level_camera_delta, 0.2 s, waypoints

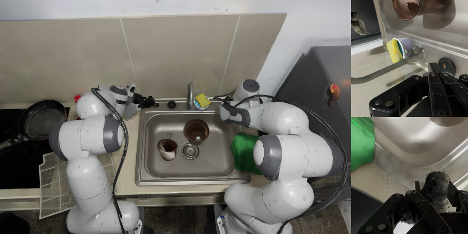R 316 1050 646, 1 97 24, -72 -16 68, 42. L -115 1050 688, 80 58 14, -59 80 9, 1. Camera 1208, -1 87 50, 100 1 0

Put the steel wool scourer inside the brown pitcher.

R480491483497514519461 L500499500500500500499
